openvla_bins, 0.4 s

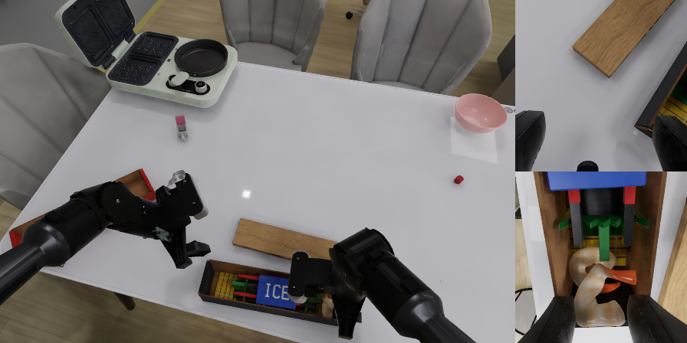R 150 234 582, 8 56 82, 18 -82 54, 34. L -119 111 615, 47 32 82, 36 78 -51, 69. Camera 695, 0 -55 -83

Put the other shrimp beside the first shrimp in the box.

128 128 128 128 128 128 99 128 128 128 128 128 128 212
